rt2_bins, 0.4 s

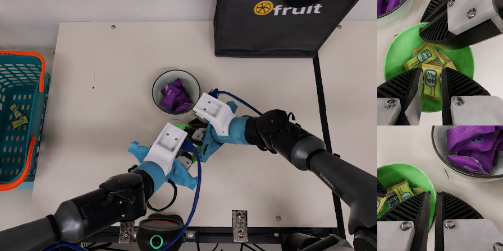R 286 -27 194, 22 64 -74, 85 -49 -17, 6. L 224 6 207, 46 -30 -84, -50 -86 3, 22. Camera 109 -25 847, 27 1 -96, 0 -100 -1

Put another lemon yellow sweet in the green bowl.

0 128 128 128 128 128 128 255 128 128 128 128 127 128 255
